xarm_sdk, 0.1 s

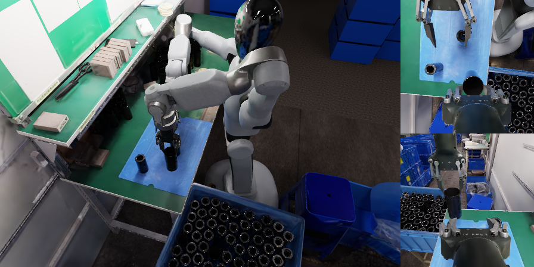R 384 173 230, 24 79 -57, 96 -29 0, 76. L 354 288 241, 0 0 -100, -97 25 0, 52. Camera 257 899 1093, -3 -64 -77, -100 5 0
right.set_servo_cartesian([384.4, 173.1, 230.3, 179.7, -55.2, 73.3])
right.set_gripper_position(637)
left.set_servo_cartesian([353.8, 287.5, 240.9, 179.8, -0.3, -104.6])
left.set_gripper_position(431)

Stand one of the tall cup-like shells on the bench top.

right.set_servo_cartesian([384.2, 173.9, 229.6, 180.3, -55.3, 72.8])
right.set_gripper_position(632)
left.set_servo_cartesian([388.0, 241.1, 244.8, 179.8, -0.3, -106.5])
left.set_gripper_position(250)
